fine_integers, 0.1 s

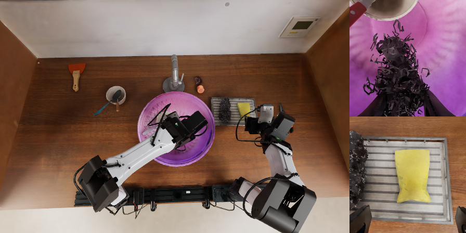R 318 -360 108, 72 -1 -69, -1 -100 0, 73. L 227 -15 149, 22 -7 -97, 40 -90 15, 32. Camera 28 25 915, 36 -2 -93, -3 -100 1
31783,-36042,10805,28909,-187,12284,7310,22697,-1509,14905,29454,6408,3038,3207

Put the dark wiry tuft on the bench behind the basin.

31772,-36036,10802,28916,-190,12266,7398,27387,-145,18454,29055,4748,4363,2994
